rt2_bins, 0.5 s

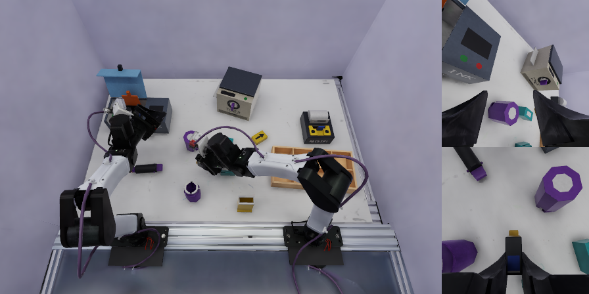R 246 74 72, 35 66 -67, 88 -48 -1, 20. L 389 252 164, 92 -20 -33, 13 -64 76, 71. Camera -150 10 957, 47 1 -88, 0 -100 -1

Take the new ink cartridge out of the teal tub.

0 125 128 124 125 129 127 255 128 129 129 128 127 128 44
